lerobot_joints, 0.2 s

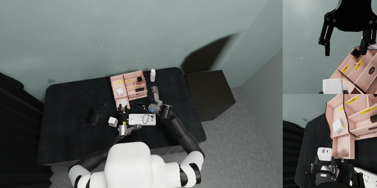R joints 18 29 -19 -112 113 43 -45, 465 -19 215, 49 70 -51, 15 -65 -75, 68. L joints -17 27 68 -96 8 24 59, 474 75 167, 98 -7 18, 9 -66 -74, 47. Camera 24 -38 1240, 45 -2 -89, -9 -100 -2
{"right_j1.pos": 18.2, "right_j2.pos": 28.7, "right_j3.pos": -18.8, "right_j4.pos": -111.7, "right_j5.pos": 113.0, "right_j6.pos": 43.3, "right_j7.pos": -45.3, "right_grip.pos": 94, "left_j1.pos": -17.5, "left_j2.pos": 27.2, "left_j3.pos": 68.0, "left_j4.pos": -96.1, "left_j5.pos": 7.6, "left_j6.pos": 24.1, "left_j7.pos": 59.5, "left_grip.pos": 65}

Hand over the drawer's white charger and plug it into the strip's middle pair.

{"right_j1.pos": 19.5, "right_j2.pos": 27.1, "right_j3.pos": -20.0, "right_j4.pos": -110.8, "right_j5.pos": 114.5, "right_j6.pos": 42.8, "right_j7.pos": -47.0, "right_grip.pos": 92, "left_j1.pos": -17.6, "left_j2.pos": 27.7, "left_j3.pos": 68.3, "left_j4.pos": -95.2, "left_j5.pos": 9.4, "left_j6.pos": 23.5, "left_j7.pos": 59.7, "left_grip.pos": 3}
